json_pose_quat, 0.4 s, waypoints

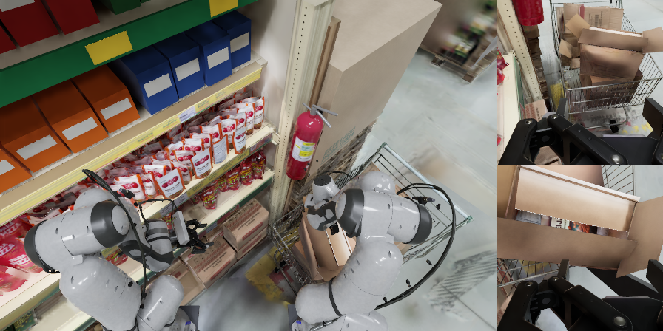R 414 -402 -118, -18 -27 -95, -91 -32 26, 89. L 354 148 -53, 32 -81 -49, -93 -36 0, 88. Camera -93 -9 1133, 57 -1 -82, -1 -100 1
{"right": {"position": [0.414, -0.402, -0.118], "rotation": [0.164, 0.813, -0.559, 0.004], "gripper": 0.089}, "left": {"position": [0.354, 0.148, -0.053], "rotation": [0.283, 0.713, -0.488, 0.416], "gripper": 0.088}}

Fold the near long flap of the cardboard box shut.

{"done": true}
